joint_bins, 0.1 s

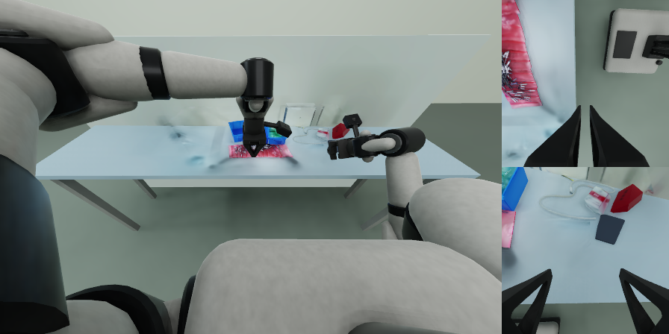R joints 3 29 22 -146 48 90 19, 511 -296 108, 74 -10 -66, 3 -98 18, 89. L joints -88 39 -74 -115 21 68 -66, 434 54 150, 0 0 -100, -100 -4 0, 11. Torso joints 459. Base. Camera 66 60 460, 70 1 -72, 1 -100 0

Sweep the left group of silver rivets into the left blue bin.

128 128 128 128 128 128 128 253 128 128 128 128 128 128 128 33 128 132 128 128
